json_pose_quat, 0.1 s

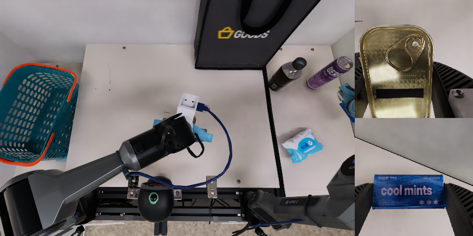R 311 -637 237, 22 -55 -81, -92 -39 2, 78. L 232 -48 261, 24 -11 -96, -28 -96 4, 56. Camera 107 -24 835, 28 0 -96, 1 -100 0
{"right": {"position": [0.311, -0.637, 0.237], "rotation": [0.178, 0.796, -0.520, 0.252], "gripper": 0.078}, "left": {"position": [0.232, -0.048, 0.261], "rotation": [0.040, 0.981, -0.138, 0.128], "gripper": 0.056}}

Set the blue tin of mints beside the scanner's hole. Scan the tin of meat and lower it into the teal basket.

{"right": {"position": [0.313, -0.636, 0.243], "rotation": [0.177, 0.796, -0.518, 0.259], "gripper": 0.037}, "left": {"position": [0.232, -0.050, 0.264], "rotation": [0.041, 0.981, -0.137, 0.131], "gripper": 0.016}}
